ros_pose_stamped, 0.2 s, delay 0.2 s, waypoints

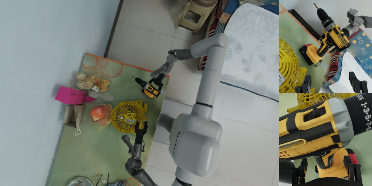R 252 -245 121, 27 84 -47, 85 -44 -29, 72. L 269 7 218, 8 -95 -29, -63 -27 73, 72. Camera 315 -116 1396, 2 -6 -100, -96 -27 0
right_pose: {position: {x: 0.2520, y: -0.2448, z: 0.1210}, orientation: {x: -0.768, y: -0.383, z: -0.359, w: 0.368}}
right_gripper: {position: 0.0717}
left_pose: {position: {x: 0.2687, y: 0.0074, z: 0.2179}, orientation: {x: 0.764, y: -0.245, z: 0.229, w: 0.551}}
left_gripper: {position: 0.0720}

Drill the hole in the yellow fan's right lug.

right_pose: {position: {x: 0.2355, y: -0.2993, z: 0.1684}, orientation: {x: -0.773, y: -0.378, z: -0.355, w: 0.366}}
right_gripper: {position: 0.0723}
left_pose: {position: {x: 0.2689, y: 0.0069, z: 0.2175}, orientation: {x: 0.762, y: -0.247, z: 0.230, w: 0.553}}
left_gripper: {position: 0.0724}
